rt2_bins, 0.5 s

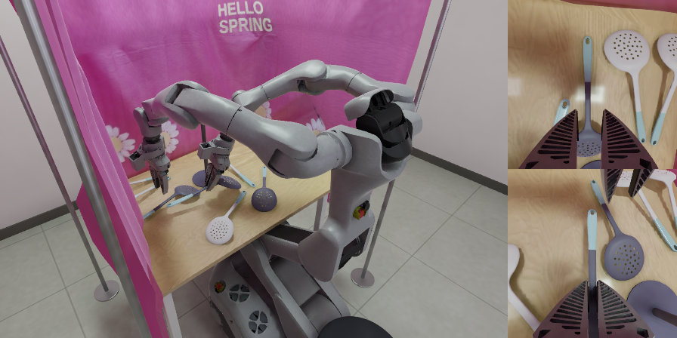R 548 165 78, 15 34 -93, 98 -16 10, 14. L 630 335 108, 9 -1 -100, 99 12 9, 42. Camera -391 696 897, 63 -53 -57, -64 -77 0

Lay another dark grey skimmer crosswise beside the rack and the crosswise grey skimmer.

0 132 142 111 129 126 139 255 128 128 128 128 128 128 162
